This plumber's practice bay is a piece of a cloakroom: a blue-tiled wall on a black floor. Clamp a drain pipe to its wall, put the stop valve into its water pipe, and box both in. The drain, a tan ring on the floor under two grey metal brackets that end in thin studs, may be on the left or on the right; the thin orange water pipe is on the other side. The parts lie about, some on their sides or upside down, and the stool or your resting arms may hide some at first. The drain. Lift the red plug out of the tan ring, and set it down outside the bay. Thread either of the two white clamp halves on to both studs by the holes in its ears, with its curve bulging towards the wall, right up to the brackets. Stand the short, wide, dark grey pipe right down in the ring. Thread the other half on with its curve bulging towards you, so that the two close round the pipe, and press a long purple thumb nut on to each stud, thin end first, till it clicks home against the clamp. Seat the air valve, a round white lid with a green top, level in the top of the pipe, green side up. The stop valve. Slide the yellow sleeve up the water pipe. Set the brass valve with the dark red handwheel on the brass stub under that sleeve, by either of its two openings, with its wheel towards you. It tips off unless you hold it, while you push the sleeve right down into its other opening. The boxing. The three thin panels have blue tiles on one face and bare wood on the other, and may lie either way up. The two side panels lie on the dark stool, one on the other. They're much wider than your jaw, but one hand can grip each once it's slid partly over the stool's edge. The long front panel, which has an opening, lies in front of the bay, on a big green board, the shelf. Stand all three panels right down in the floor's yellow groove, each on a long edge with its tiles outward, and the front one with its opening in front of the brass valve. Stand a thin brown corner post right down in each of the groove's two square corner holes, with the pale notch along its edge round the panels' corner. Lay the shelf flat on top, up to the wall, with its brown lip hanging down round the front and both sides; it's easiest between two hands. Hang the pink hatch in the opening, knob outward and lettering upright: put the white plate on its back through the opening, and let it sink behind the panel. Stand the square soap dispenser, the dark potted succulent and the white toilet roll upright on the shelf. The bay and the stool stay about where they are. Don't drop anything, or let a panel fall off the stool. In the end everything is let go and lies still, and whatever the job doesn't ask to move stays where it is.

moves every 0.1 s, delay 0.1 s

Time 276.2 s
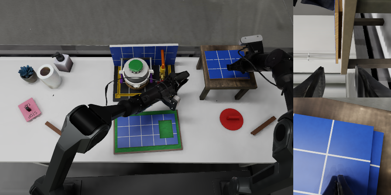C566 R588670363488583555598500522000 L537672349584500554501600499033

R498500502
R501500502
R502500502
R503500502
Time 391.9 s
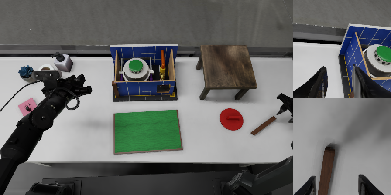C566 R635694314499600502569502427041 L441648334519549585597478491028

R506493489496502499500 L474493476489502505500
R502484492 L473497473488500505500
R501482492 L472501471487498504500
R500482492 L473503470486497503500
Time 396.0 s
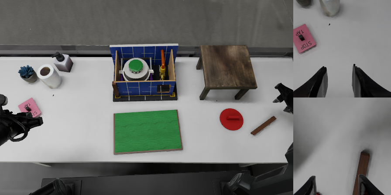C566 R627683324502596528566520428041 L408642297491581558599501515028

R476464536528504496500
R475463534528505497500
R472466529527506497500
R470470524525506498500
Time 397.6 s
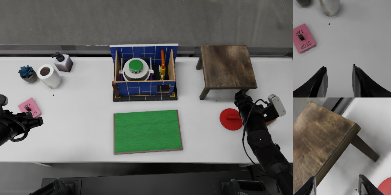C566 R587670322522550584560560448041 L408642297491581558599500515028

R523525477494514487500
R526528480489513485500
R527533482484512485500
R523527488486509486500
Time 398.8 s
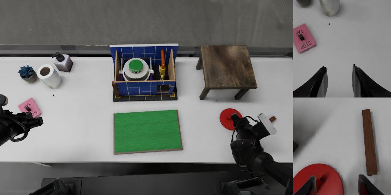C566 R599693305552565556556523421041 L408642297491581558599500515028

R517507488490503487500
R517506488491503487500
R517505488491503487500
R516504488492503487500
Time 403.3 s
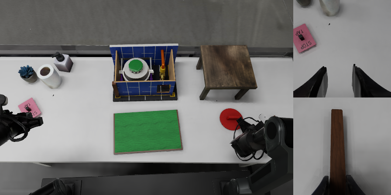C566 R615707304565563542554500416015 L408642297491581558599500515028

hold
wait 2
R500490499
R500480499
R497471510499493502490
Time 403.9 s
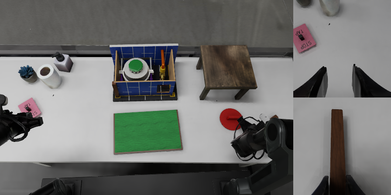C566 R615705304566562543554501416015 L408642297491581558599500515028

R494468521500487505490
R492464530501480504490
R491462533502476502490
R491458530501474498490
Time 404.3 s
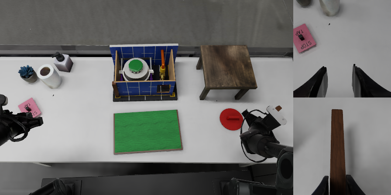C566 R615693311559562551562505422015 L408642297491581558599500515028

R492455526500473494490
R494454517498474490490
R496454510497475488490
R496456504495477486490
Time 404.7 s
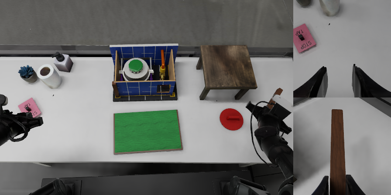C566 R614678318548557566580503440015 L408642297491581558599500515028

R495457500495478485490
R490464501494478484490
R486469504493478485490
R480479510493477485490
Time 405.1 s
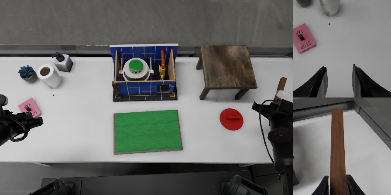C566 R614664319542552575590487459015 L408642297491581558599500515028

R476486514492477486490
R473491516493476487490
R471492518494476487490
R470492518495476487490
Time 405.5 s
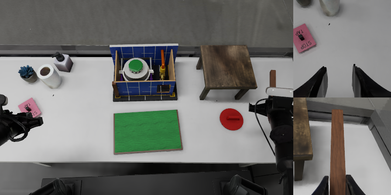C566 R609660322534551579593471479015 L408642297491581558599500515028

R469492518495477488490
R468493517495477488490
R467495516495477488490
R468498514494477488490
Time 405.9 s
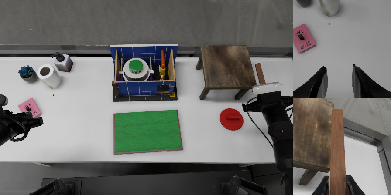C566 R599656328522549584589454503015 L408642297491581558599500515028

R468500513493477487490
R468500512493477488490
R468500510493477487490
R469501508493478487490
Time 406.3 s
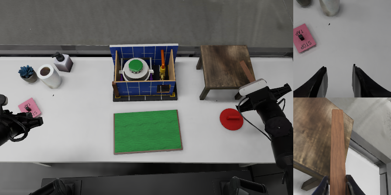C566 R592655331513550586579442521015 L408642297491581558599500515028

R470501507493479487490
R473502506494481488490
R475502505494483489490
R477502504495484490490
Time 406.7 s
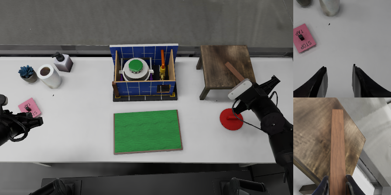C566 R584654333504552585561431540015 L408642297491581558599500515028

R478501503495485489490
R479501503495485490490
R480501503495485489490
R486502502496490494490
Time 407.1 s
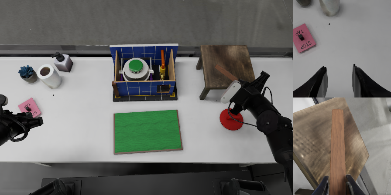C566 R576653334497555584542425551015 L408642297491581558599500515028

R487502501496491494490
R487502501497491493490
R487501502497490493490
R487501502497491493490
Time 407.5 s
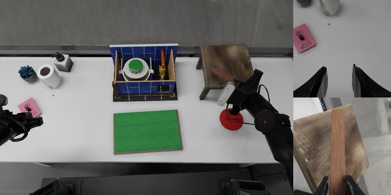C566 R573653335494556582530422555015 L408642297491581558599500515028

R487501502497491493490
R487501501497491493490
R491501501497493495490
R494501500497496498490
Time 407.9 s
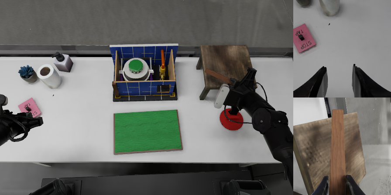C566 R570653335491557581519421558015 L408642297491581558599500515028

R496501500497497499490
R496501500497498500490
R496501501
R497501501
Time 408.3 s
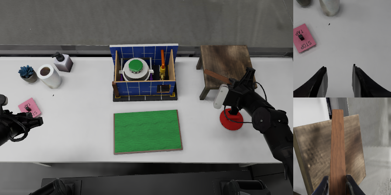C566 R569653335491558581516421559015 L408642297491581558599500515028

R498501500
R498501500
hold
hold
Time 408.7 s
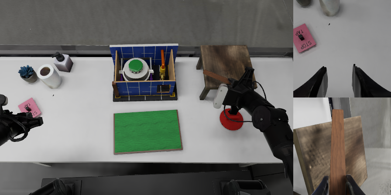C566 R569654335490560580516422561015 L408642297491581558599500515028

R495500500500496495490
R490499500500491491490
R488499500500489489490
R488498501500488488490
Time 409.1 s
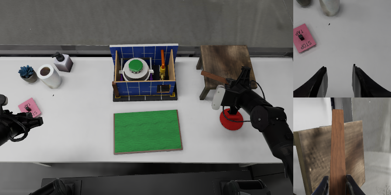C566 R566653335488560579508421561015 L408642297491581558599500515028

R486498501500487485490
R485497501500485483490
R485497501501485482490
R486497501501484482490
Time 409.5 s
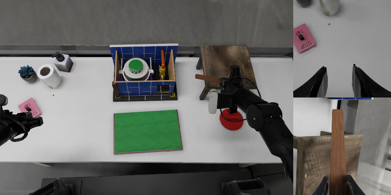C566 R561653335486562577485422561015 L408642297491581558599500515028

R486496501502484481490
R486495501502484480490
R486494501503484480490
R487494501503485480490
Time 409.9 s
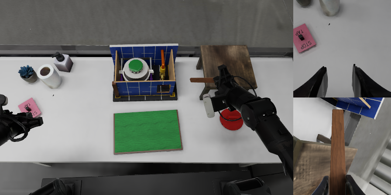C566 R555652335484564575460426554015 L408642297491581558599500515028

R487493501504485479490
R487492502504485479490
R488491502505485479490
R488491502505485479490
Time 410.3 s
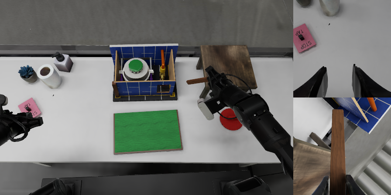C566 R549650335484564575437435542015 L408642297491581558599500515028

R488493502505485478490
R488496503505485478490
R488508504502485477490
R488519504500485477490
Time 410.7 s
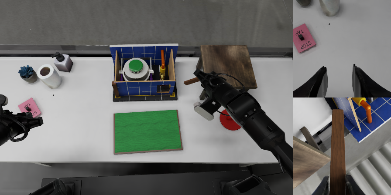C566 R544649336484563576419448527015 L408642297491581558599500515028

R488528503498485476490
R488533502498485476490
R488534500498486477490
R490534498498486479490
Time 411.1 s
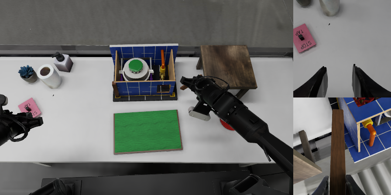C566 R537658337487568572406468513015 L408642297491581558599500515028

R492528497499488482490
R494522497499490485490
R496517499500492488490
R498516500500493489490
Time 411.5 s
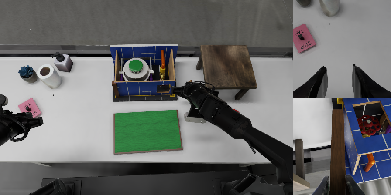C566 R533668336489572568401484501015 L408642297491581558599500515028

R499513502501495492490
R499511503501497494490
R500509504501499495490
R501507504501499495490
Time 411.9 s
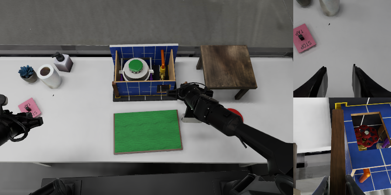C566 R530673337489573567401488497015 L408642297491581558599500515028

R504501503502500496490
R504498504503500496490
R503498505503500496490
R504498504503500496490
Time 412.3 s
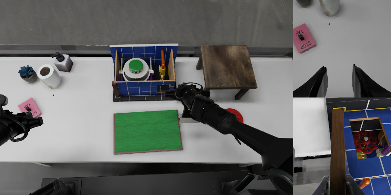C566 R528676338489574567401489497015 L408642297491581558599500515028

R504498504502499496490
R503498505502500496490
R504498504503500496490
R506496502503500496490
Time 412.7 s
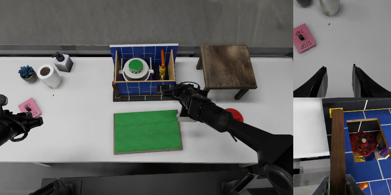C566 R527677339489574566401489496015 L408642297491581558599500515028

R508494501503500496490
R508494501502499495490
R509495500502500495490
R509494500502500495490
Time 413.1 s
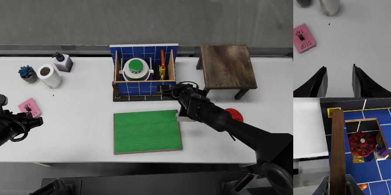C566 R526677340489574567401488496015 L408642297491581558599500515028

R509495500502500496490
R508495500502500497490
R506496499
R504498499
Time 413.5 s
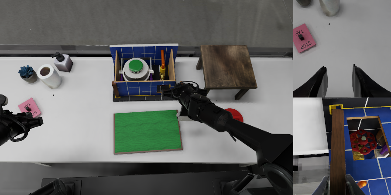C566 R527677340489573568401490495015 L408642297491581558599500515028

R503500499
R502501499
hold
hold
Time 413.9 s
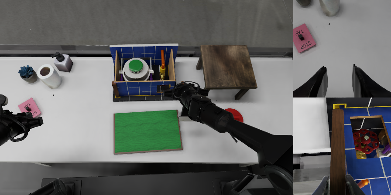C566 R528676340490572568401492494015 L408642297491581558599500515028

hold
hold
R501498502503502500490
R503497503506502500490
R503498503505502500490
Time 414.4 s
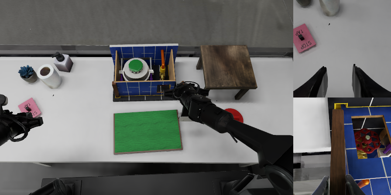C566 R528676340491571570400492495015 L408642297491581558599500515028

R502499502503501500490
hold
hold
hold
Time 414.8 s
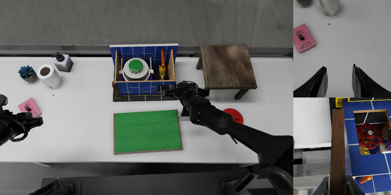C566 R529676341491569572400492496015 L408642297491581558599500515028

hold
R499502501
R497504503
R497506504499500499490
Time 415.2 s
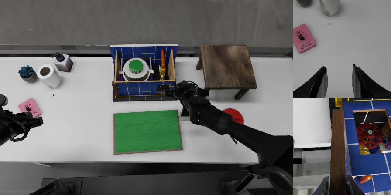C566 R529675341491568572400491496015 L408642297491581558599500515028

R497509506
R496509507498500499490
R495508507
R494507507
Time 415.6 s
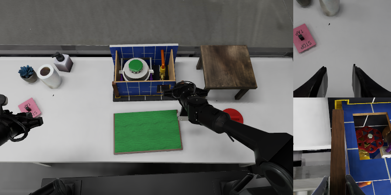C566 R528677342492569572400492496015 L408642297491581558599500515028

R494508507498500500490
R494508508
R493507507
R495506505
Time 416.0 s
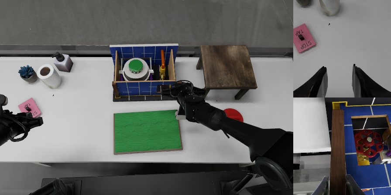C566 R527680343492570571400493496015 L408642297491581558599500515028

R496503504
R497501504
R497500503
R497500503
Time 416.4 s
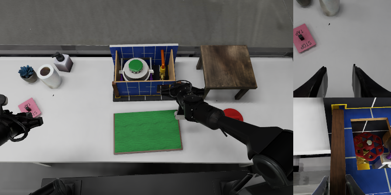C566 R526681343493571570400493496015 L408642297491581558599500515028

R497500503
R497503504
R497505504
R498504503
R501503501500500500490
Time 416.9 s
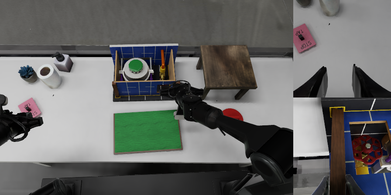C566 R526682344492571570400493496015 L408642297491581558599500515028

R502505499
R501506499498500499490
R500506499497500498490
R499505500497500497490
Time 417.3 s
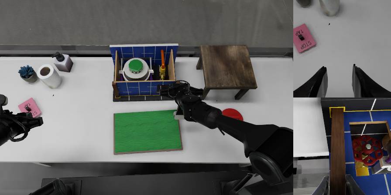C566 R525683344492571570400494495015 L408642297491581558599500515028

R498504500497500498490
R498505501497501497490
R499505501496501497490
R498507501496500497490
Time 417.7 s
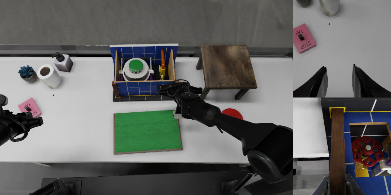C566 R525683345494573568400496495015 L408642297491581558599500515028

R498508501496500497490
R498509501496500497490
R498511501496500497490
R500500500500500500490
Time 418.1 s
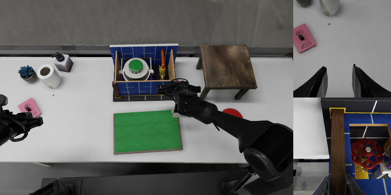C566 R524684345497575566400499496015 L408642297491581558599500515028

R500500500500500500490
hold
hold
R500501500500500500514 L507514501498497499472
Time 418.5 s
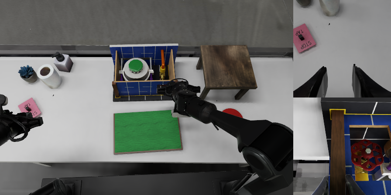C566 R524684345497575566400499496015 L408642297491581558599500515028

R500501500500500500514 L514527502497494497472
R500501500500500500511 L512524502497494498487
R500498493 L512523505500494500500
R500495486 L515525508502496501500
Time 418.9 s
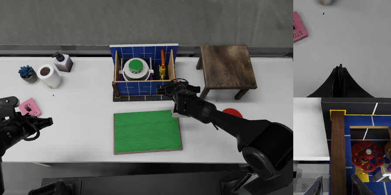C566 R524684345497575566400499497027 L413650297493584553598496519000

R501494481 L516528510503496502500
R502494476499502502500 L516527515505498502500
R506496473497505504500 L517525520506500502500
R508498472496507505500 L517523523507502501500
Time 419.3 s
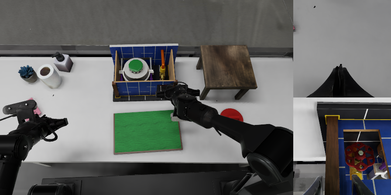C566 R523683340495575566400497496028 L420660300492584554597494523000

R509504476495509507500 L520524523506504501500
R509508480494511509500 L523524521505506500500
R509510484493512509500 L523523520505507500500
R507510484493513510500 L526523516504508499500
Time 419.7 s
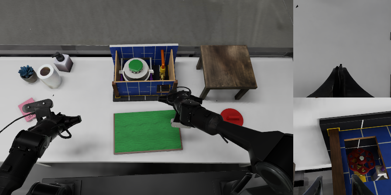C566 R524683334494578563401489505028 L427670306496582557597490521000

R506510484493513511500 L529523512504510499500
R506510485493512511500 L529523509503510498500
R506511485493513511472 L531522504503511497500
R505511486492513512472 L533522500502512496500
